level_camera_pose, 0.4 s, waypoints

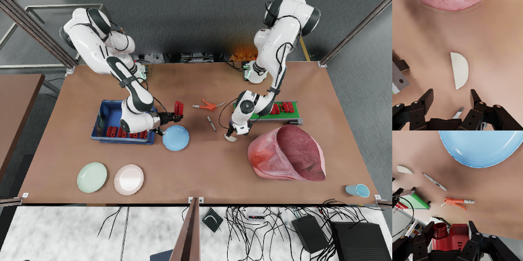R -131 835 408, 57 67 48, -81 36 47, 64. L 228 961 344, -1 100 -1, -52 -2 -85, 68. Camera 1056, -1 94 34, 100 2 0
R467709352557567548419536547064 L557740336499600499448498415068

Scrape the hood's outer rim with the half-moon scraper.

R464706355575552542448506585024 L559745329500600500458500409068
